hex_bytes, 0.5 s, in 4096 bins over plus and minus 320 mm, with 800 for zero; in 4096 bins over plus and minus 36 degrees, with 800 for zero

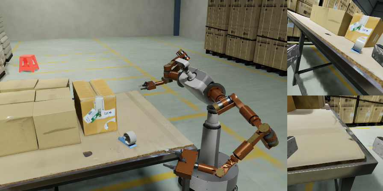R -30 855 2589, -96 18 -20, -21 0 98, 84. L 137 815 1205, -92 -4 39, 38 -34 86, 84. Base. Camera 901, 0 34 94, 100 0 0

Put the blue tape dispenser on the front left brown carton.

80080080080080080000F800800800800800800014875797800
